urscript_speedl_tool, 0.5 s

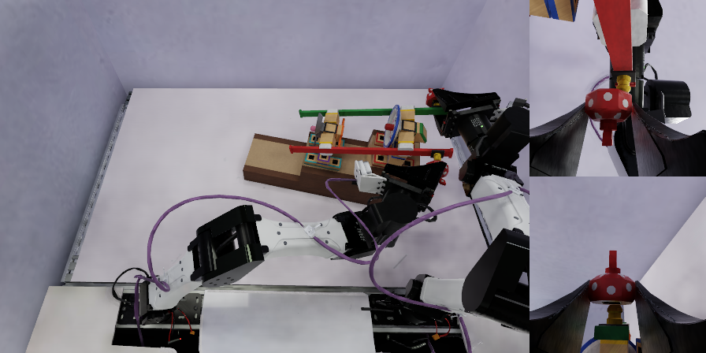R 399 553 532, -6 7 100, 24 97 -5, 42. L 345 571 343, 56 -3 83, -16 -98 7, 42. Camera 836, -2 86 51, 100 2 0

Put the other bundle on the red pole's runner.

speedl(in_tool([-0.001, -0.003, -0.001, 0.02, -0.01, -0.01]), a=5) # right
rq_move(255) # right
speedl(in_tool([0.000, 0.000, 0.000, 0.00, 0.00, 0.00]), a=5) # left
rq_move(255) # left
